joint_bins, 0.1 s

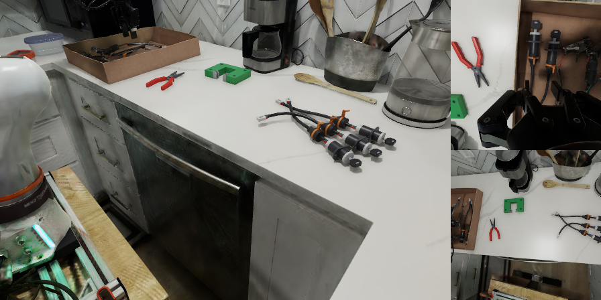R joints 88 37 -61 -84 30 105 17, 509 458 131, 2 -3 -100, -14 99 -3, 42. Camera 37 -607 392, 54 61 -58, 75 -67 -2

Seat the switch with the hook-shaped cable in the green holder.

127 126 128 125 126 129 124 127
